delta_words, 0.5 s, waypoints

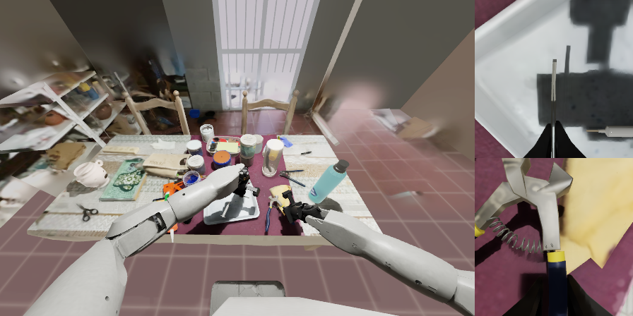R 252 762 301, -20 87 44, 91 0 42, 19. L 10 756 395, 0 100 0, -38 0 -92, 3. Base. Camera 827, -1 75 66, 100 1 0

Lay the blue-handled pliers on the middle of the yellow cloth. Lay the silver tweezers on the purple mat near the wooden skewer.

R right 35 up 3 away 59 cw 2 tipright 1 close 19 L left 94 down 9 away 74 ccw 22 close 3 B500500500
